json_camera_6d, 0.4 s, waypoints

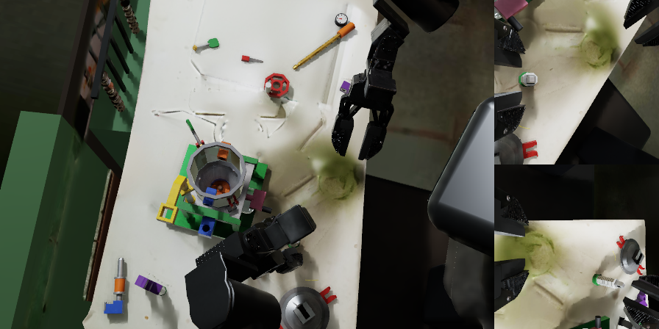R 221 -25 1091, -15 86 49, -97 -22 8, 28. L 78 150 1016, 44 2 90, 49 83 -25, 30. Camera 1105, 0 -30 -96
{"right": {"position": [0.221, -0.025, 1.091], "rotation": [-0.173, 0.468, -0.867, -0.973, -0.220, 0.076], "gripper": 0.028}, "left": {"position": [0.078, 0.150, 1.016], "rotation": [0.756, -0.551, -0.354, 0.489, 0.834, -0.255], "gripper": 0.030}}

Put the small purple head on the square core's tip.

{"right": {"position": [0.225, -0.082, 1.108], "rotation": [0.229, 0.660, -0.716, -0.973, 0.150, -0.173], "gripper": 0.033}, "left": {"position": [0.078, 0.150, 1.016], "rotation": [0.756, -0.551, -0.354, 0.489, 0.834, -0.255], "gripper": 0.031}}
